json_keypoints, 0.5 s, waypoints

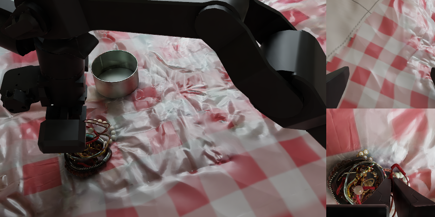R 461 -54 59, 17 10 -98, 83 -55 8, 1. L 353 309 293, 78 1 -63, 1 -100 0, 86. Camera 125 16 465, 48 -41 -78, -64 -76 0
{"right": {"points": [441.4, -66.2, 177.0, 452.5, -48.3, 58.4, 470.3, -60.0, 60.2]}, "left": {"points": [259.5, 308.1, 368.8, 353.3, 256.3, 293.1, 352.3, 362.3, 293.6]}}

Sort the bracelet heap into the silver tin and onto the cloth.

{"right": {"points": [386.3, -193.6, 167.0, 401.7, -178.7, 48.5, 415.6, -193.0, 50.2]}}
